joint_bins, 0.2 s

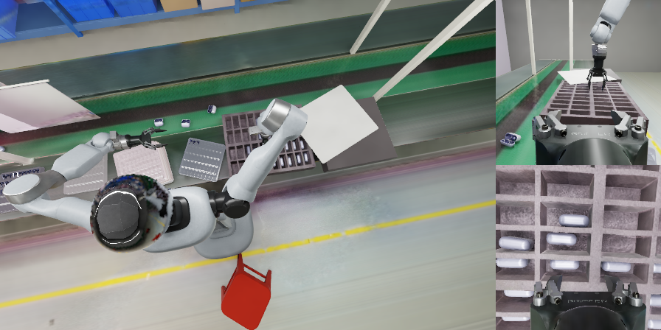R joints -105 -57 15 110 52 0 -24, 345 -430 99, 5 -1 -100, 100 -1 5, 67. L joints 148 24 -77 -93 -81 -27 57, 420 103 249, 1 -98 -19, -100 -1 1, 80. Camera -56 -256 1221, 24 -5 -97, -19 -98 0

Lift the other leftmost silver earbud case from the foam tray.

146 131 100 156 119 137 143 170 128 128 128 128 128 128 128 201
